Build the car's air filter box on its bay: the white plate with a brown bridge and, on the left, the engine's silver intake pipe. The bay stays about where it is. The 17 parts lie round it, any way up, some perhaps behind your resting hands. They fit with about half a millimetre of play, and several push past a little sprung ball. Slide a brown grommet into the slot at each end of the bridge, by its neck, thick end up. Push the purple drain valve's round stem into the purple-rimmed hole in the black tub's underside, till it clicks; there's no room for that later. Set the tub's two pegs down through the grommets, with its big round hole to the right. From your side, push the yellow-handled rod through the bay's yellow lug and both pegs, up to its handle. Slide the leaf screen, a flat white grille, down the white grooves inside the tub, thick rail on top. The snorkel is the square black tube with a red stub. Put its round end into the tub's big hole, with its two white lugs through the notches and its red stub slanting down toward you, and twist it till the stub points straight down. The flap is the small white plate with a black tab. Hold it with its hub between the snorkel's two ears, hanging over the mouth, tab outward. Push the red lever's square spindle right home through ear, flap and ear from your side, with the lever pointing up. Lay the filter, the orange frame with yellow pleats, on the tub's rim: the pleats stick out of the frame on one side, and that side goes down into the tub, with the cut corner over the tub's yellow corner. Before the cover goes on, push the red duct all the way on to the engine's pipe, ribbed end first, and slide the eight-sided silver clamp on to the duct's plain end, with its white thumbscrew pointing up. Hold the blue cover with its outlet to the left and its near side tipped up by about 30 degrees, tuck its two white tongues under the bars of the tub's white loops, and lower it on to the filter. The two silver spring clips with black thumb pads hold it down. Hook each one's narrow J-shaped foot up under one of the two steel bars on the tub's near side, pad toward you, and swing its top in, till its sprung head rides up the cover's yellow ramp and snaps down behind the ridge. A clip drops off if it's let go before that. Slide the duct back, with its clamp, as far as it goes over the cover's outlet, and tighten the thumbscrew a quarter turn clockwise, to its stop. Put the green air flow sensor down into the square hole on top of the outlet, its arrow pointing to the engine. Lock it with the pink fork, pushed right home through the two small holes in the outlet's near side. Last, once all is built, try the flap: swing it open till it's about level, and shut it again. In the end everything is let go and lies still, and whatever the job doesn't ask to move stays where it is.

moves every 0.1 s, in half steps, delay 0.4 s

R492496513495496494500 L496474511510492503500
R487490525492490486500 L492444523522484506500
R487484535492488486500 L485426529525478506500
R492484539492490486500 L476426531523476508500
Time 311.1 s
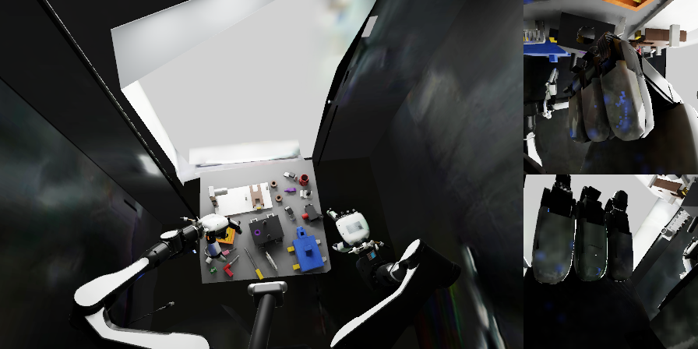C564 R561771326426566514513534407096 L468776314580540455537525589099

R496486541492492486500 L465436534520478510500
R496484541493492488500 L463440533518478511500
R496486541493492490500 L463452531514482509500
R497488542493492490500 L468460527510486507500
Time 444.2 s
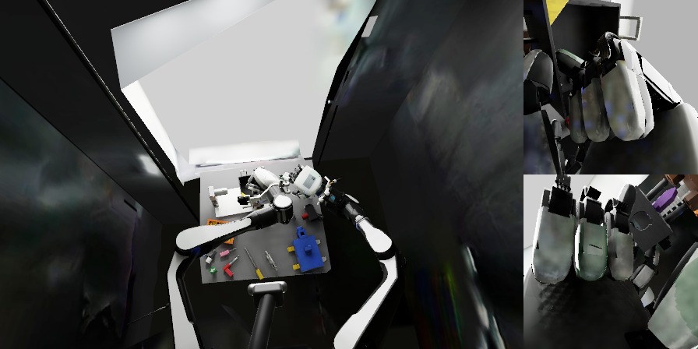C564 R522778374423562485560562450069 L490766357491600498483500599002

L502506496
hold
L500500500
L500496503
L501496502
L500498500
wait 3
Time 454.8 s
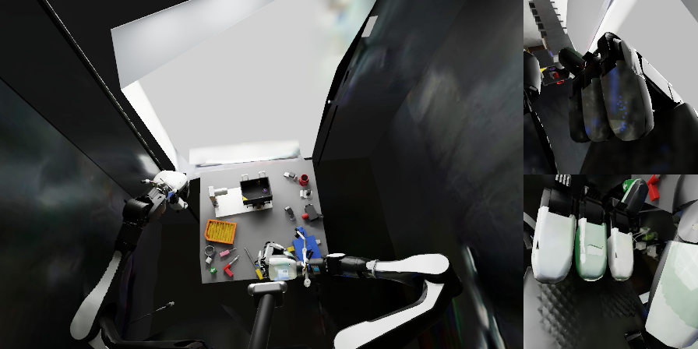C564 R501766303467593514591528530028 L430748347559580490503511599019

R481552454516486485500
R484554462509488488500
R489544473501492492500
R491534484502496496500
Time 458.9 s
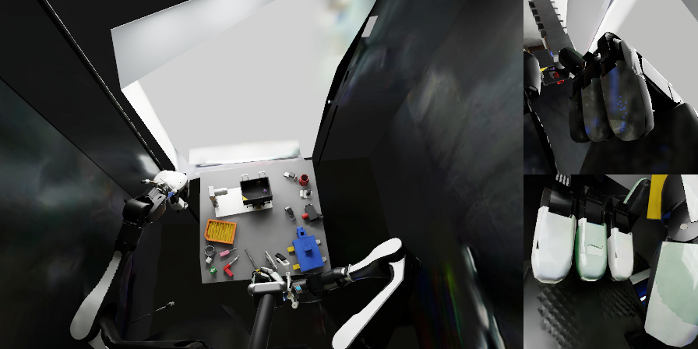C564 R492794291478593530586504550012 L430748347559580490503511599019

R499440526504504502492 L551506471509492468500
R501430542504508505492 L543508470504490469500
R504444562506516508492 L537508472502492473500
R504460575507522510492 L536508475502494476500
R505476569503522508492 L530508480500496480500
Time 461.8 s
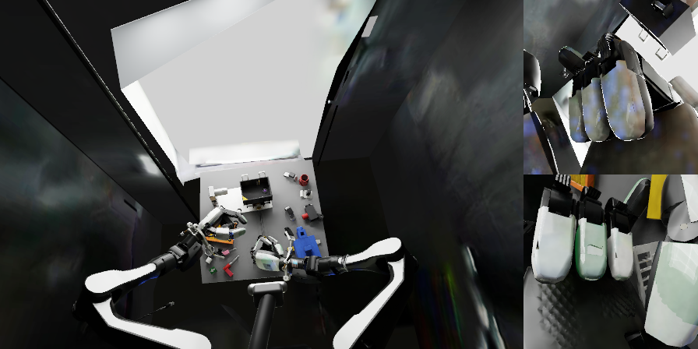C564 R498794321489591539599505516012 L481752324591459507510538592019

L518508491494500482500
L517506492494500482500
L515506494494498482500
L514506495494498485500
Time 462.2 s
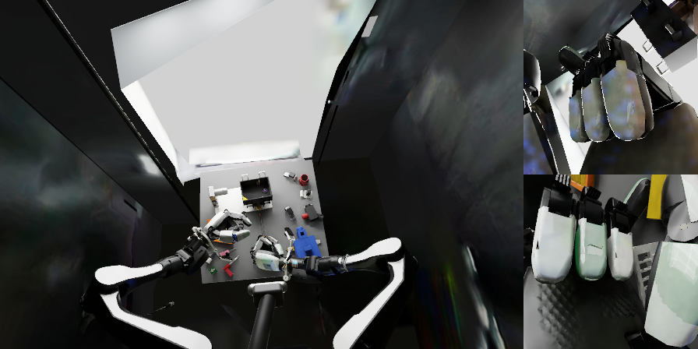C564 R498794322489591539599505516012 L485753322584447511514541590019

L510502497496500491500
L506500501
hold
hold
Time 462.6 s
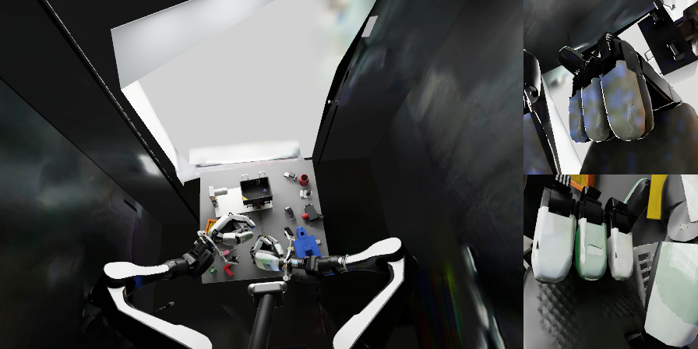C564 R498794322489591540599505516012 L488753321576437514519544588019

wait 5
R499502506501498504492
R497502510500498507492
R498500514503498508492
R500500513503498508492
R498502507502498506492
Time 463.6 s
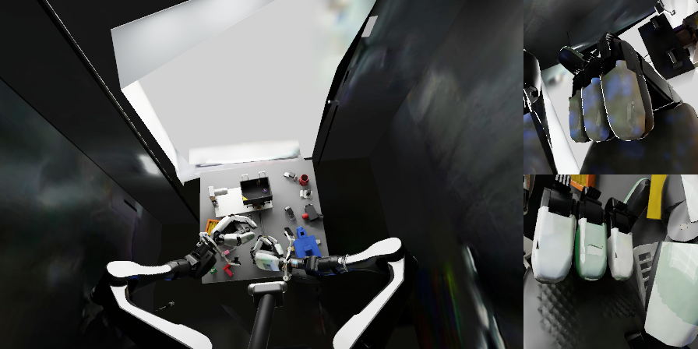C564 R497793322488591539598506516012 L489754321576436515520544587019

R500502503
R500502500
hold
hold
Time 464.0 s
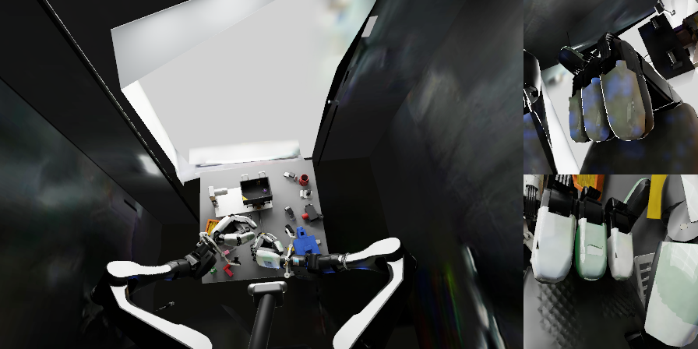C564 R497792324483589541598511518012 L489754321576436515520544587019

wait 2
R504504502
R509504506500498497492
R509502506
R508502504
R504502502
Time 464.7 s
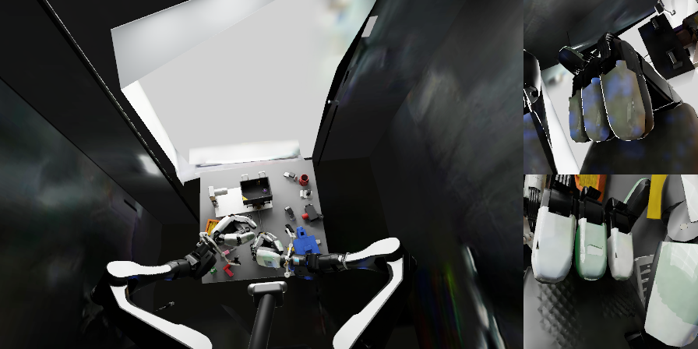C564 R497792324481589541598512518012 L489754321576436515520544587019

hold
hold
hold
hold
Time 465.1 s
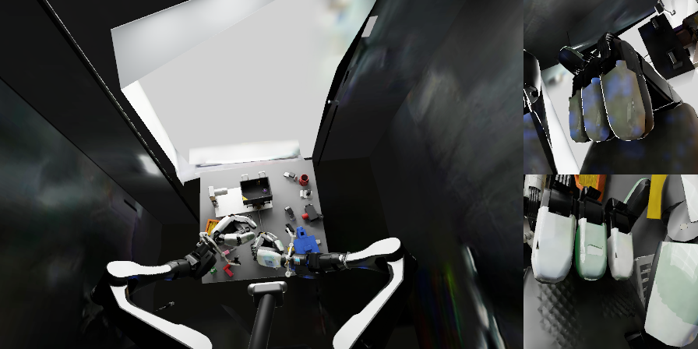C564 R497792325482589541597511519012 L489754321576436515520544587019

hold
hold
hold
R504502502
R504502502
hold
R500502500
R499502498
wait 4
R498504501497500502492
R497506502496500505492
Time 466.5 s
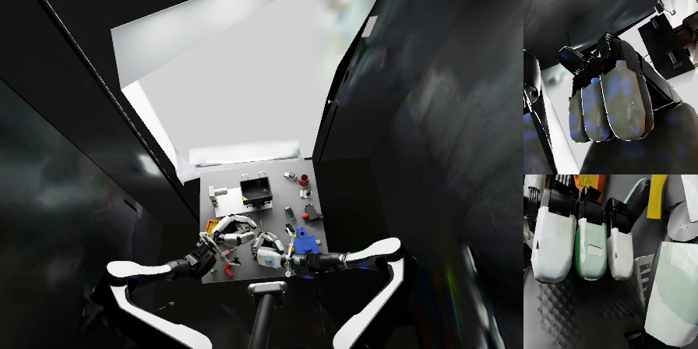C564 R497792325482589541598511519012 L489754321576436515520544587019

R493498510
R492494516502500503492
R493494518
R496498515
R501500514
R504502509
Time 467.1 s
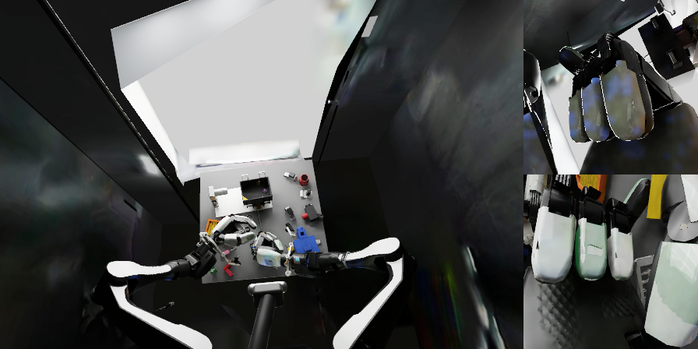C564 R496792325480590540597514519012 L489754321576436515520544587019

R505500506
R504500505
R505500506
R505500506
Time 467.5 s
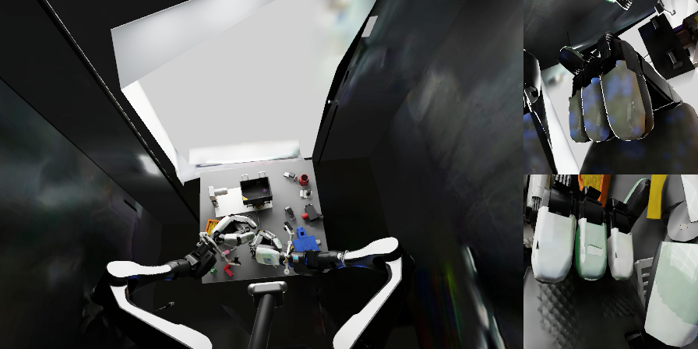C564 R495792326479589540597514520012 L489754321576436515520544587019

R504500505
R505500506
R505500506
R504500505
R504500505
R504500505
R505500506
R504500505
R504500505
R507502492 L487500512494500489500
R510504483 L474502525487498480500
R513506480 L470506533487496480500
R511508482 L470508533487498480500
R513508490 L473506531487498480500
R515510496 L477506525490498483500
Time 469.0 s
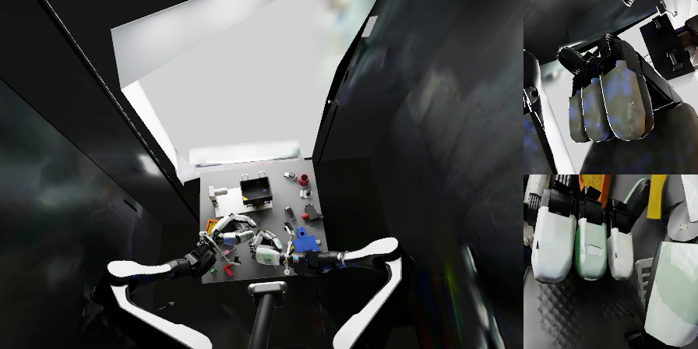C564 R496792326479588542597515519012 L486752324569431519523547585019

R514512499 L482504519492498489500
R510510500 L486504515493500490500
R507510500 L487502512496500491500
R506508498 L490504510497500492500
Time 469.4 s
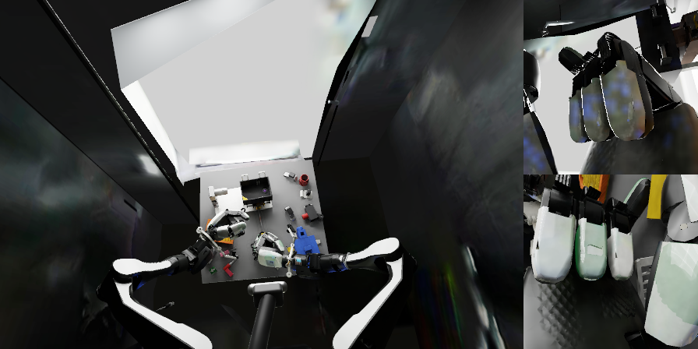C564 R497792325478588541597516519012 L480753330558423528529551581019

R505508496 L490504510495500494500
R503508498 L492502509495500494500
R503508498 L493502508496498495500
R503508498 L496500505
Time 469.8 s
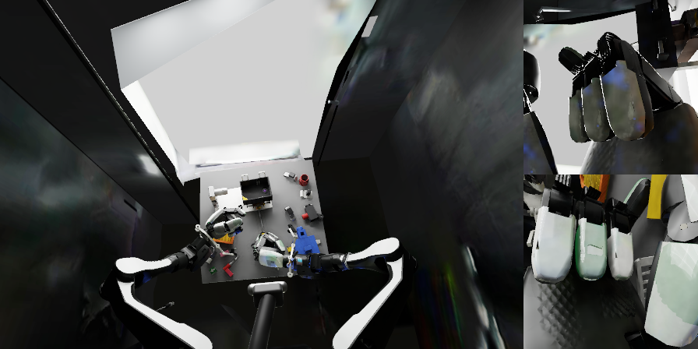C564 R498792325477588541597516519012 L478753333552421531532552579019

R503508498 L498498501
R503508498
R503506498
R503506498
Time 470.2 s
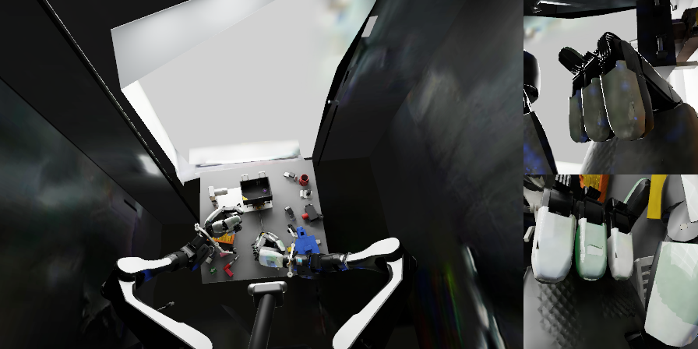C564 R498792325477588541597516519012 L477753334549420534534553578019

R503506498
R503506498
R503506498
R503506498
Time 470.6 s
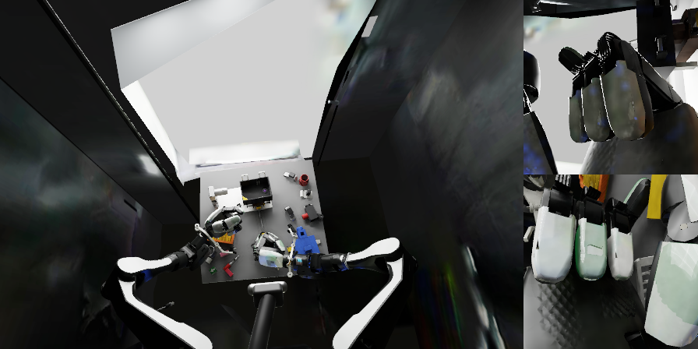C564 R498792325478588541597516519012 L477753334549420534534553578019

R503506498
R504506499
R504506499
R504504499
R503504498
R503504498
R498504501496500495492
R496502505494502495492
R498502504
R501502504
hold
R501500504
R501498504
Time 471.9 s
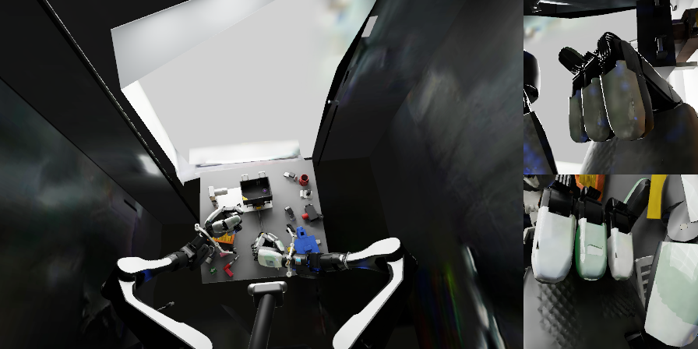C564 R497793324480590539597514519012 L477753334549420534534553578019

R501498504
R501500504
R501500504
R501500504
R501500504
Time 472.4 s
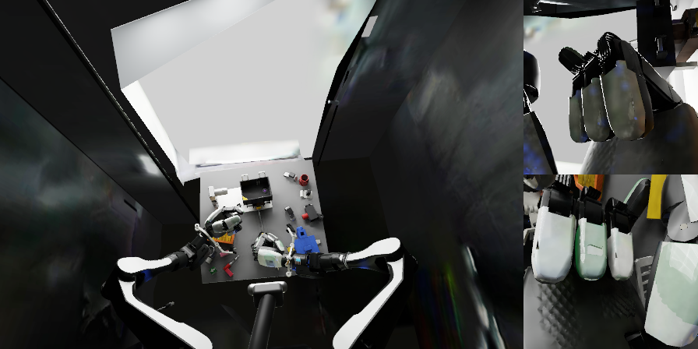C564 R497793324480590539597513518012 L477753334549420534534553578019

R501500504
R501500504
R501500504
R501500504
R501500504
R500496507
R499496508503502500492
R498494511
R501494512
R502496509
R499498506
R499498506
R501498504
R502498506
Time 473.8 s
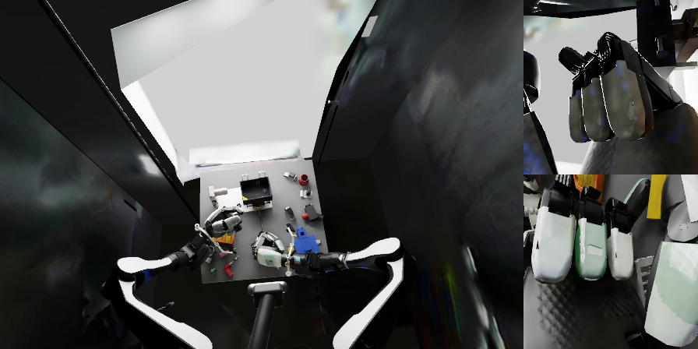C564 R497793325481590539598513518012 L477753334549420534534553578019

R502498506
R501498504
R501498504
R502498506
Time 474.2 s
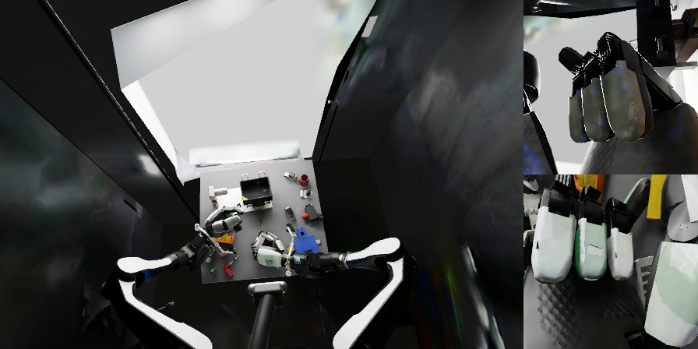C564 R497793325481590539598513518012 L477753334549420534534553578019

R502498506
R501498504
R501498504
R501498504
R501498504
R502498506
R500496507
R500496510
R498496511
R498494511
R496496508
R491498504
R492496506
R492496506
R496498505
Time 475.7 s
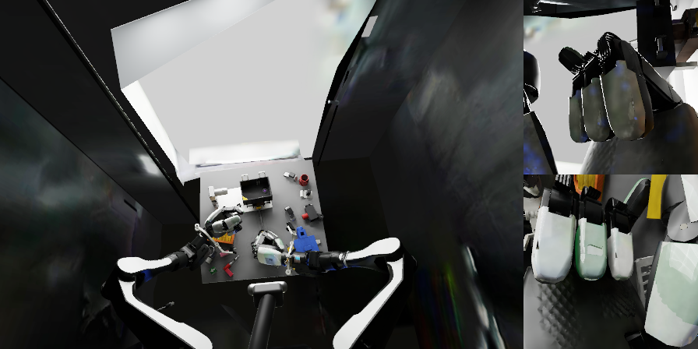C564 R497793326481590539598513517012 L477753334549420534534553578019

R498498501
hold
hold
hold
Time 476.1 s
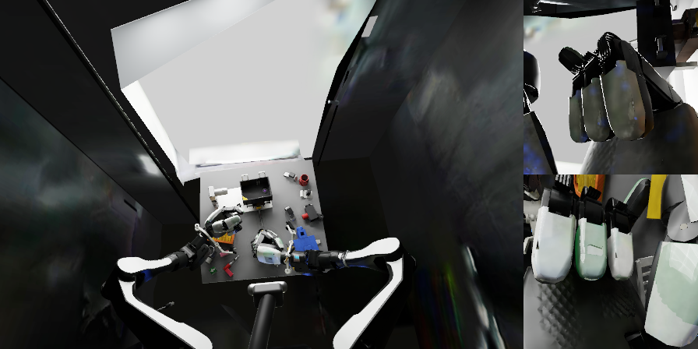C564 R497793327481590540598513517012 L477753334549420534534553578019

hold
R494498509500498500509
R493498518
R492496523
R493496520
R494496515
R495496514
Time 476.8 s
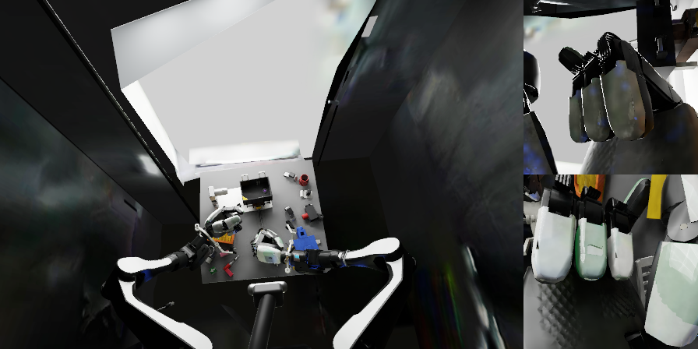C564 R497793329481590539598513518012 L477753334549420534534553578019

R494496512
R494496515
R494496515
R496498508
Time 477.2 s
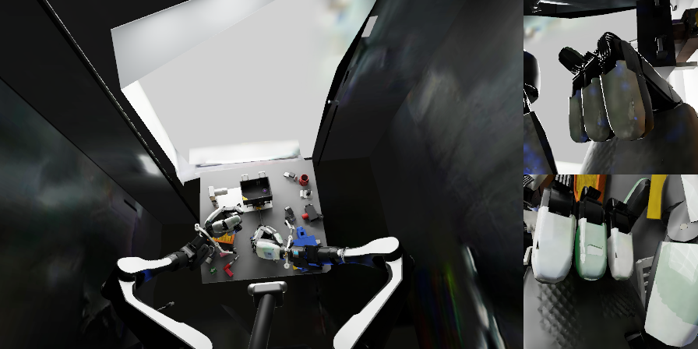C564 R496793332481590540598512518012 L477753334549420534534553578019

R498500501
hold
hold
hold
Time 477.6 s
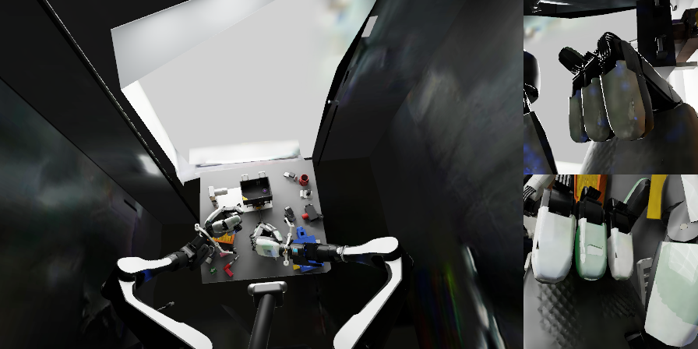C564 R496793334481590540598512518012 L477753334549420534534553578019

hold
R496498508
R493498518
R492498523
R493496520
R493496520
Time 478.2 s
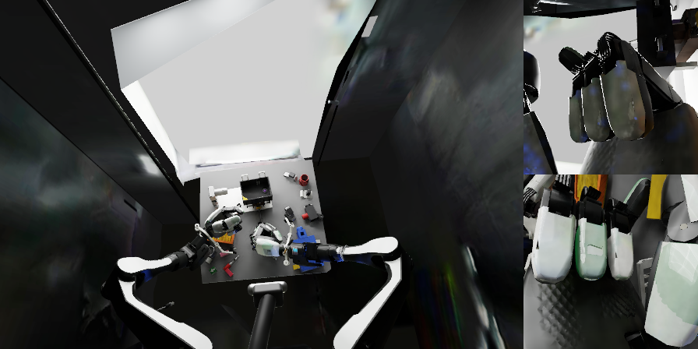C564 R496793334481590540598513518012 L477753334549420534534553578019

R494498519
R494496515500502503500
R494496512
R494498515
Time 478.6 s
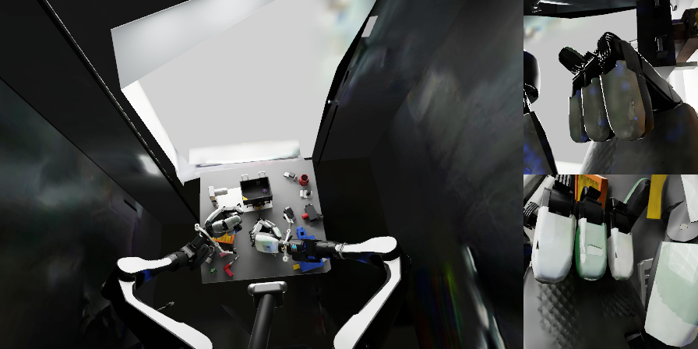C564 R495793338481590540598512518012 L477753334549420534534553578019

R494498512
R496498505
R500500500
hold
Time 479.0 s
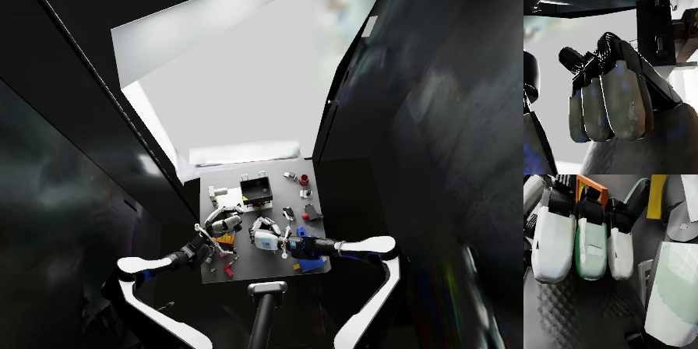C564 R495793341481590540598513518012 L477753334549420534534553578019

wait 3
R496498508
R494496515
R494496515
R494496512500500503500
R494496512
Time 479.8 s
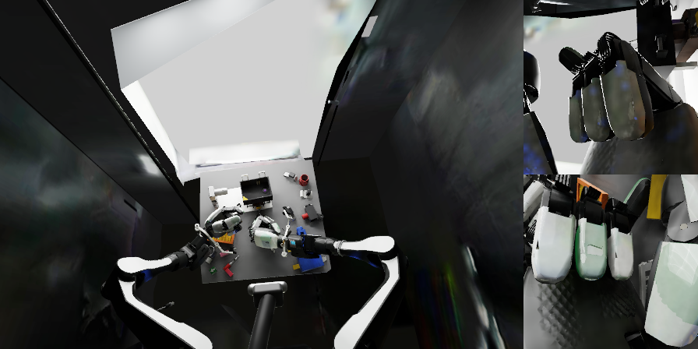C564 R494793342480590540597513518012 L477753334549420534534553578019

R495496514
R494498512
R494498512
R494498512
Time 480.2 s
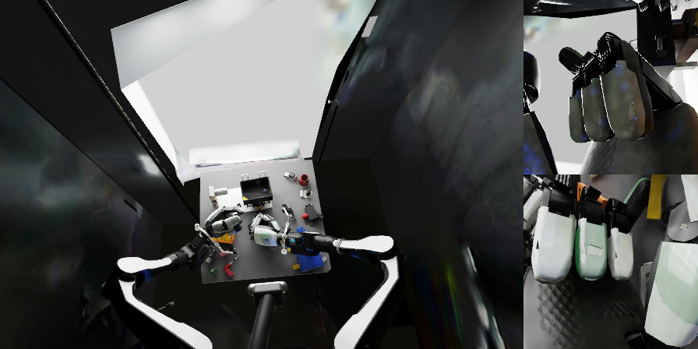C564 R494793344480590539597514518012 L477753334549420534534553578019

R498500507
R498502501499500498500
hold
hold
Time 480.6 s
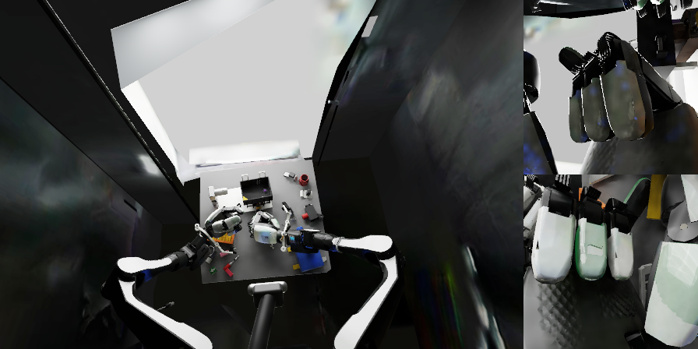C564 R494793346480590539597515518012 L477753334549420534534553578019

hold
hold
R499498506501500494500
R498498511502500489500
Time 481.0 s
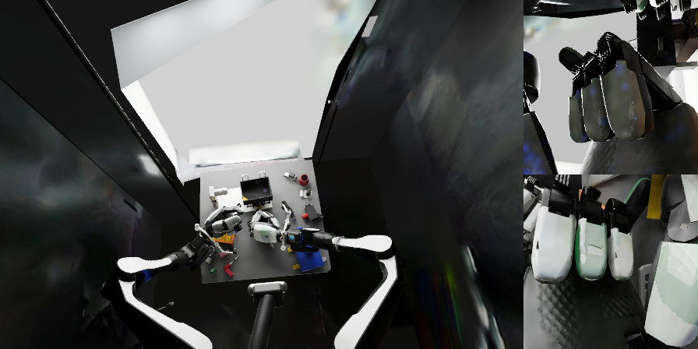C564 R494793347480590539597514518012 L477753334549420534534553578019

R499496516502502486500
R500496510501502492500
R498498507
R493498508
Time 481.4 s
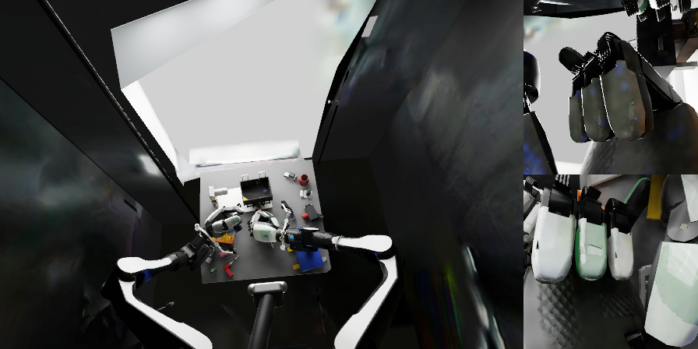C564 R493793347482590540598511518012 L477753334549420534534553578019

R496500508
R500502503
hold
hold
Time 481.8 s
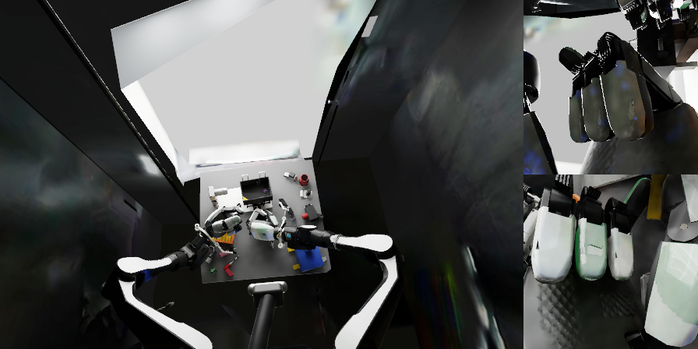C564 R493793349487591540598506517012 L477753334549420534534553578019

hold
hold
R500502500500498500526
R500502500500498500526
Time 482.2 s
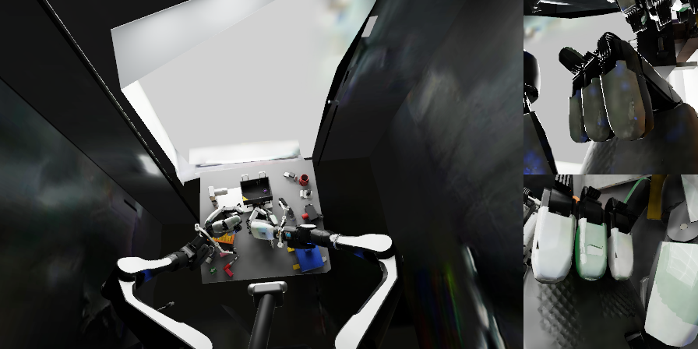C564 R493793349487591540598506517012 L477753334549420534534553578019

R500500500500500500518
R499496498503498500512
R499496498503498500508
R499496498503498500506
R499496498503498500505
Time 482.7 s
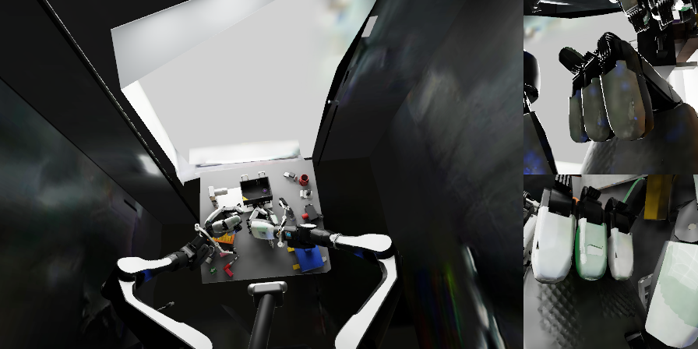C564 R493794350487591539598507516025 L477753334549420534534553578019

R499496498503498500505
R499498498502498499505
R501478494503498500505
R503460490
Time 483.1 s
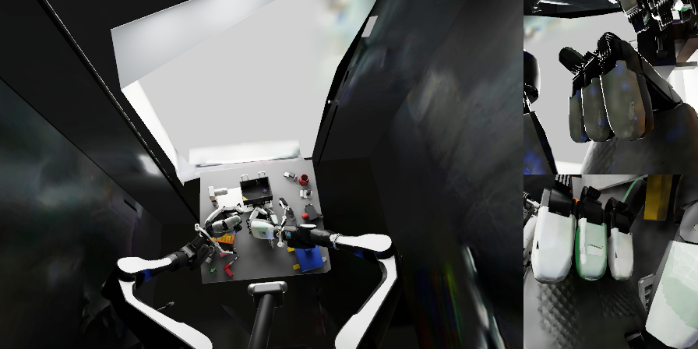C564 R493794350487591539598507516028 L477753334549420534534553578019

R502448483
R497438482504498505500
R496454488504498505500
R495474494504498505500
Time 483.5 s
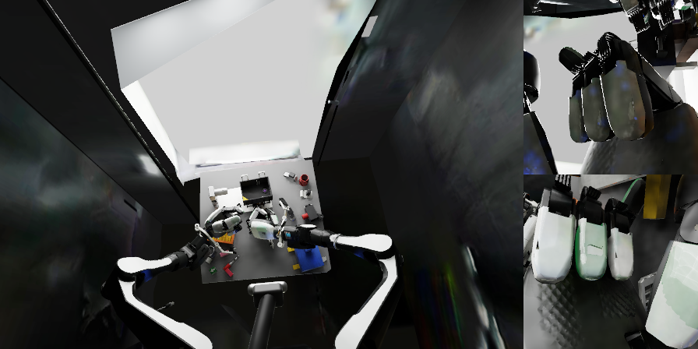C564 R495793349490592539599504515029 L477753334549420534534553578019

R493484498504498505500
R490484497502496506500
R488484497502496506500
R488482497504496505500
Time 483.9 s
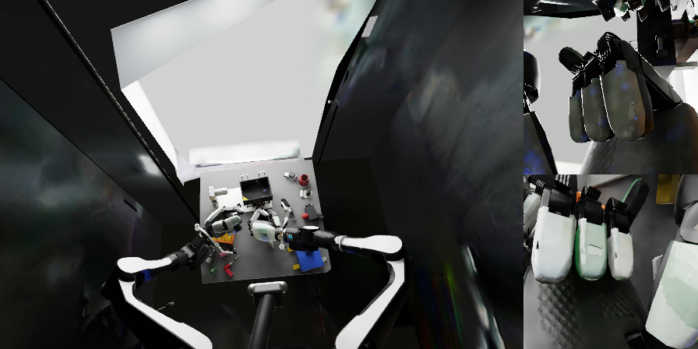C564 R496788347491592539599504515029 L477753334549420534534553578019

R488482497502496506500
R488482497502496506500
R488482497505496506500
R489482498505494506500
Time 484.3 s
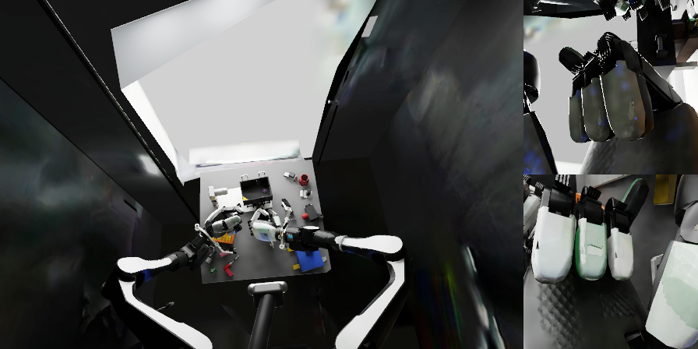C564 R496788347491592539599504514029 L477753334549420534534553578019

R488482497502496506500
R488482497504496505500
R488482497504496505500
R486482498503496508500
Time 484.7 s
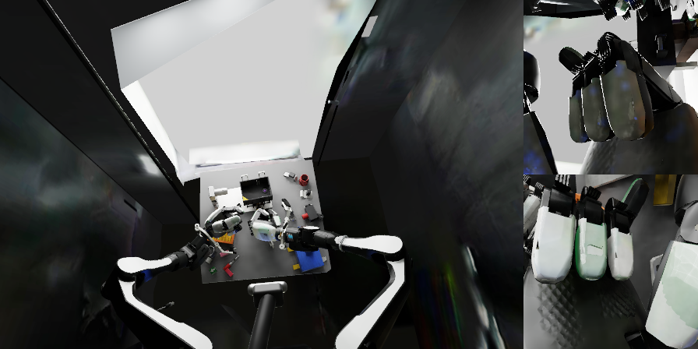C564 R496788346491592539599504514029 L477753334549420534534553578019

R486482498503496508500
R486480498502496506500
R489482498504496505500
R488482497505494506500
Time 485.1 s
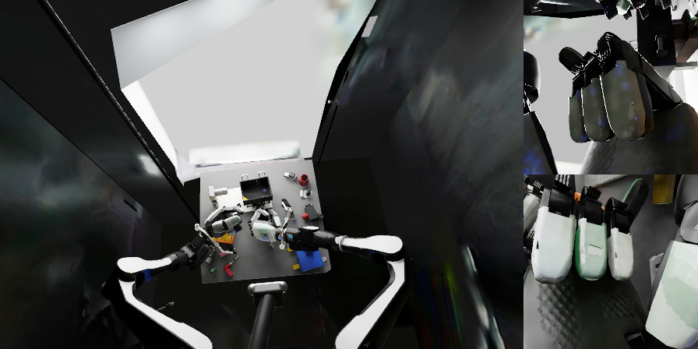C564 R496788346491592539599503514029 L477753334549420534534553578019

R488482497503496508500
R486482498502496506500
R488482497504496505500
R488482497505496506500
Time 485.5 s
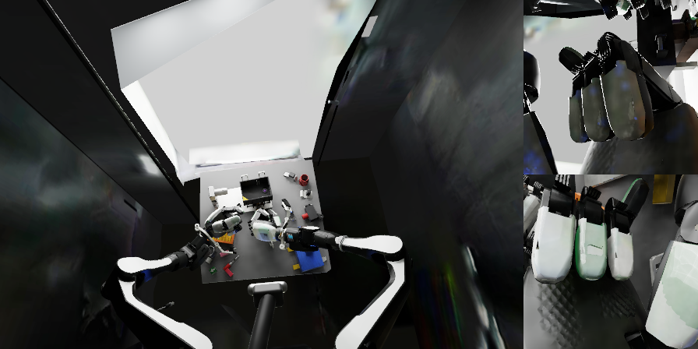C564 R496788346491592539599503514029 L477753334549420534534553578019

R488482497502496506500
R488482497502496506500
R486480498505494506500
R488482497504496505500
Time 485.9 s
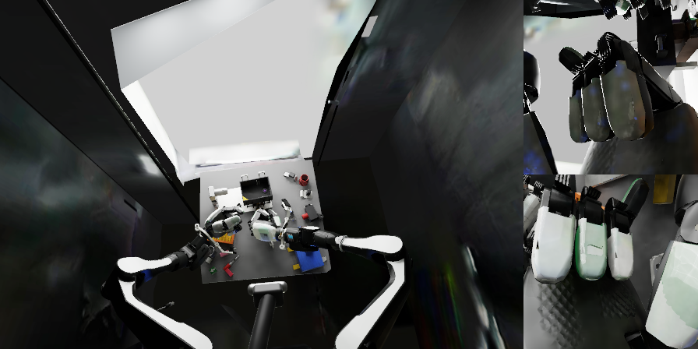C564 R496788347491592539599503514029 L477753334549420534534553578019

R486482498504496505500
R486482498502496506500
R486482498503496508500
R486480498505496506500
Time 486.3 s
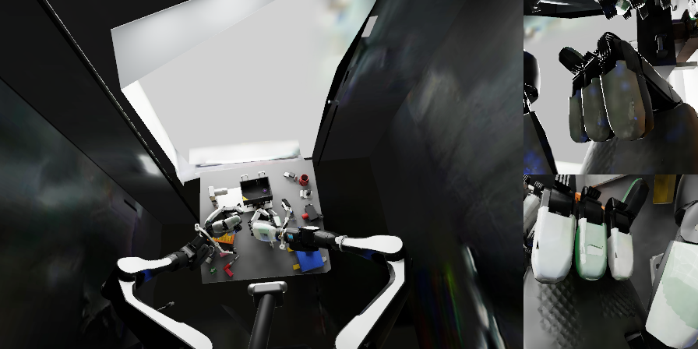C564 R496788346491592539599504514029 L477753334549420534534553578020

R488482497503496508500
R488482497502494506500
R486480498504494505500
R487480500505496506500
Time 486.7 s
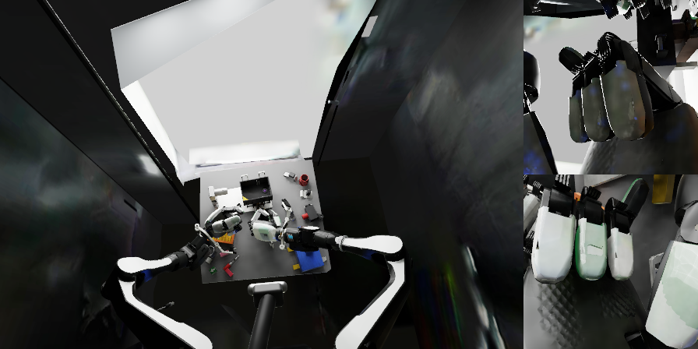C564 R496788346491592539599503514029 L477753334549420534534553578020

R487482500505496506500
R488482497502496506500
R486480498502496506500
R488482497505496506500
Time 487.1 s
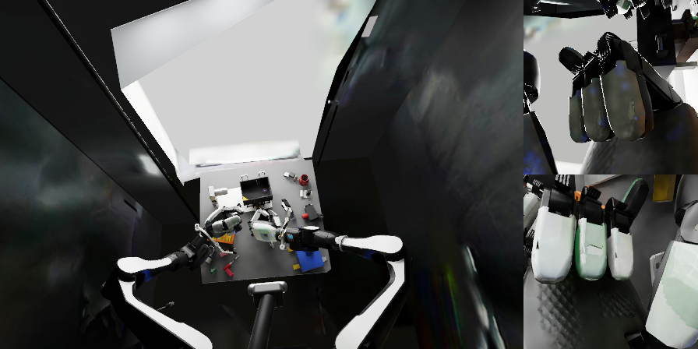C564 R496788346491592538599503515029 L477753334549420534534553578020

R488482497505496506500
R488482497502496506500
R486482495502496506500
R486482498504496505500
